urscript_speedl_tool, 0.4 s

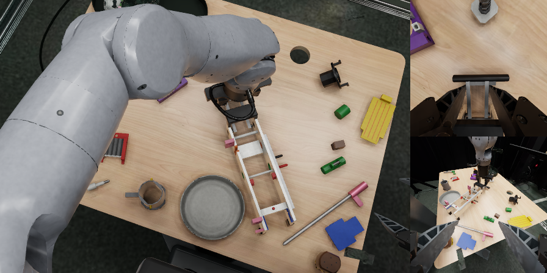R 328 735 107, -58 64 50, 66 0 75, 77. L 67 909 352, -5 100 2, 96 4 28, 42. Camera 937, 0 96 29, 100 0 0

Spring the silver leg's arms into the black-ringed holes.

speedl(in_tool([0.000, 0.001, 0.000, 0.00, 0.00, 0.00]), a=5) # right
rq_move(0) # right
speedl(in_tool([0.001, 0.000, 0.000, 0.00, 0.01, -0.01]), a=5) # left
rq_move(49) # left
